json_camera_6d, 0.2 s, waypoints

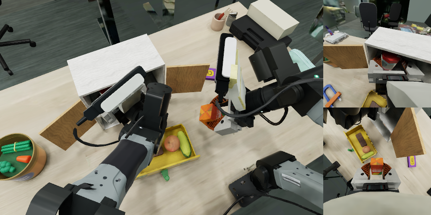R 146 22 567, -55 27 79, 21 -87 45, 49. L -148 -45 598, -67 -46 58, 71 -64 30, 63. Camera 659, 0 -46 -89
{"right": {"position": [0.146, 0.022, 0.567], "rotation": [-0.806, -0.414, -0.423, 0.209, -0.868, 0.451], "gripper": 0.049}, "left": {"position": [-0.148, -0.045, 0.598], "rotation": [-0.231, -0.614, -0.755, 0.707, -0.639, 0.303], "gripper": 0.063}}

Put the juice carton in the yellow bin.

{"right": {"position": [0.146, 0.023, 0.566], "rotation": [-0.805, -0.413, -0.425, 0.210, -0.870, 0.447], "gripper": 0.044}, "left": {"position": [-0.160, -0.051, 0.615], "rotation": [-0.225, -0.639, -0.735, 0.710, -0.624, 0.325], "gripper": 0.047}}
